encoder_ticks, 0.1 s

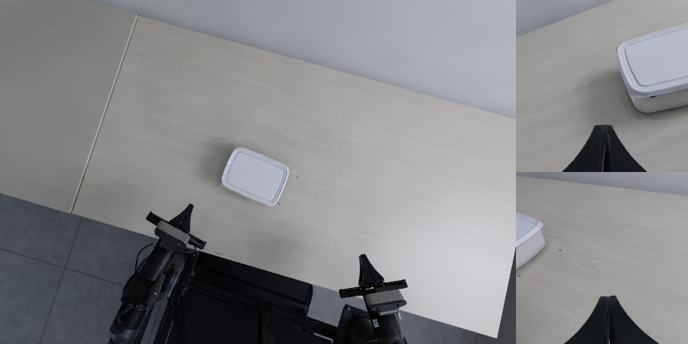R joints 28 41 -3 0 -7 2, 207 -193 157, 80 42 -44, 45 -89 -3, 0. L joints -3 17 1 -9 15 26, 183 284 140, 88 -8 -46, -22 -94 -25, 0. Camera 281 122 880, 8 3 -100, 32 -95 0
2370,2515,2014,2050,1966,2066,0,2015,2242,2058,1946,2218,2348,0

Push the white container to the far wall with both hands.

2548,2753,1954,2286,1812,1904,0,1964,2376,2054,1922,2135,2332,0
